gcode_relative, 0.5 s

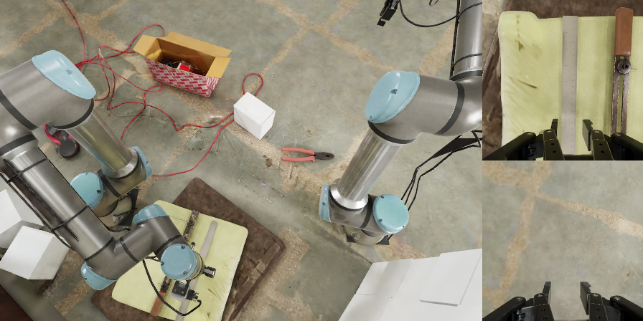R 640 -453 362, 0 0 -100, -96 29 0, 42. L -195 113 106, 0 0 -100, 24 97 0, 36. Camera -221 -20 1099, 38 2 -93, 7 -100 1

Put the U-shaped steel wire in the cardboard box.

T1 G91 G1 X0.0 Y0.0 Z0.0 A0.0 B0.0 C0.0 S41.6
T2 G91 G1 X86.6 Y-29.9 Z21.5 A0.1 B-0.2 C-4.6 S36.2
